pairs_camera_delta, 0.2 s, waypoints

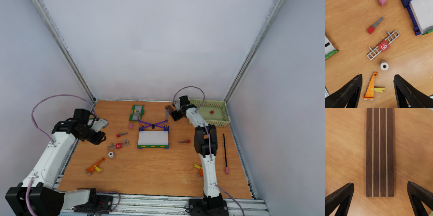R 113 57 1053, -25 21 95, 88 -36 31, 74. L -345 167 759, 15 36 92, 89 35 -29, 45. Camera 895, 0 -63 -77

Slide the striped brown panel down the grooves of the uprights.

R: position x=-6 y=+4 z=+24 rotation rx=+0.0 ry=+0.2 rz=+0.1 grip=-1 | L: position x=+0 y=+0 z=+0 rotation rx=-0.3 ry=+0.3 rz=+0.5 grip=+1
